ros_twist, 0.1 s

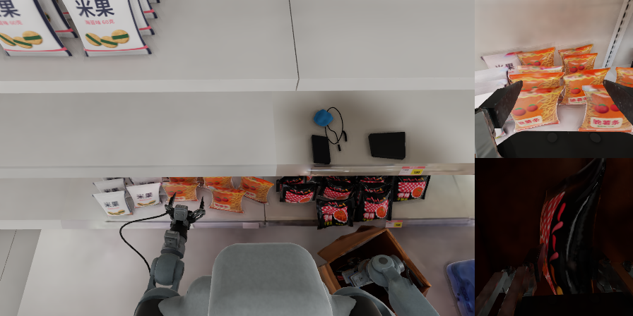R 172 -429 -30, 13 2 -99, 90 42 13, 46. L 416 222 232, 95 -13 -30, -14 -99 -3, 101. Camera 22 37 1323, 45 0 -89, -1 -100 -1

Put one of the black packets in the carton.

right_twist: {linear: {x: 0.018, y: -0.004, z: -0.053}, angular: {x: 0.00, y: 0.00, z: 0.00}}
right_gripper: {position: 0.044}
left_twist: {linear: {x: 0.000, y: 0.000, z: 0.000}, angular: {x: 0.00, y: 0.00, z: 0.00}}
left_gripper: {position: 0.101}
